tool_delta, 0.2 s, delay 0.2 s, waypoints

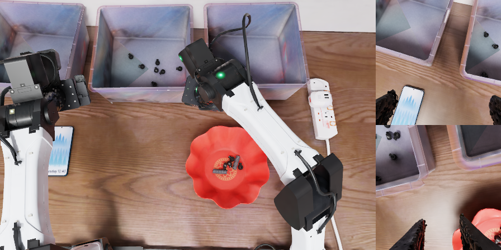R 38 733 350, -14 94 31, 96 20 -18, 32. L -295 665 338, -13 77 62, 98 0 21, 89. Camera 914, 1 94 35, 100 -1 0

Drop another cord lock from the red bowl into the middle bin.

R449546509490499524501 L500500500499500500501
